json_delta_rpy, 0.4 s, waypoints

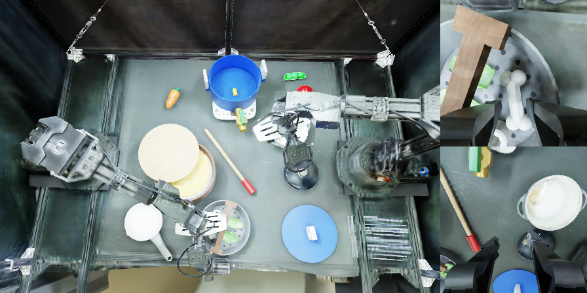R 64 -139 156, 1 -2 -100, 37 -93 2, 36. L -203 44 19, -15 -26 -95, -10 96 -25, 25. Camera -211 12 924, 29 1 -96, 2 -100 0

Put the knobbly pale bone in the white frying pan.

{"right": {"position": {"x": 42.8, "y": 46.1, "z": 8.6}, "rotation": {"roll": 0.8, "pitch": 0.2, "yaw": -5.4}, "grip": 0.56}, "left": {"position": {"x": 0.2, "y": 0.4, "z": -7.9}, "rotation": {"roll": 0.7, "pitch": -0.4, "yaw": 0.2}, "grip": 0.43}}
